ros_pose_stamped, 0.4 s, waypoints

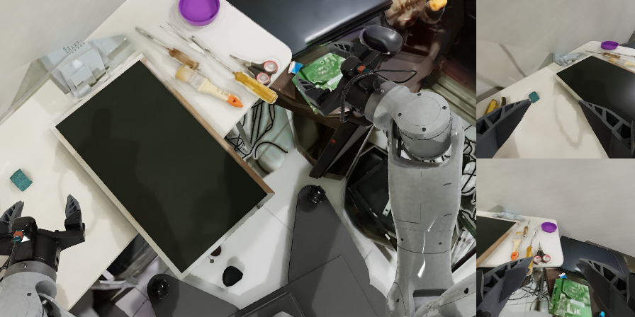R 466 -277 254, 87 22 -45, 31 -94 14, 79. L 448 289 237, 80 -20 -56, -31 -95 -10, 79. Camera 163 42 1068, 24 -12 -96, -44 -90 0
right_pose: {position: {x: 0.4659, y: -0.2766, z: 0.2542}, orientation: {x: -0.833, y: -0.174, z: -0.524, w: 0.024}}
right_gripper: {position: 0.0788}
left_pose: {position: {x: 0.4480, y: 0.2888, z: 0.2373}, orientation: {x: 0.869, y: -0.162, z: 0.466, w: 0.029}}
left_gripper: {position: 0.0788}

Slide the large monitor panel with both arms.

right_pose: {position: {x: 0.4602, y: -0.2247, z: 0.2495}, orientation: {x: -0.708, y: -0.271, z: -0.649, w: -0.063}}
left_pose: {position: {x: 0.4097, y: 0.2717, z: 0.2282}, orientation: {x: 0.813, y: -0.265, z: 0.512, w: -0.078}}
